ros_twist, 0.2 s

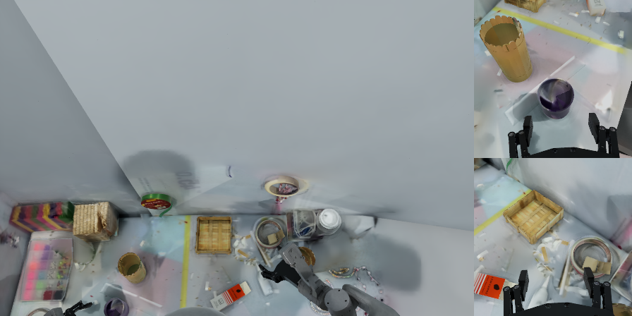R 330 -133 149, 59 59 -56, 71 -71 0, 69. L 171 386 102, 38 -68 -62, -87 -49 0, 71. Camera 71 -50 1278, 46 2 -89, 1 -100 -2

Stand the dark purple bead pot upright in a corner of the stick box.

right_twist: {linear: {x: 0.000, y: 0.000, z: 0.000}, angular: {x: 0.00, y: 0.00, z: 0.00}}
right_gripper: {position: 0.070}
left_twist: {linear: {x: 0.016, y: -0.018, z: -0.024}, angular: {x: 0.05, y: 0.01, z: 0.01}}
left_gripper: {position: 0.071}
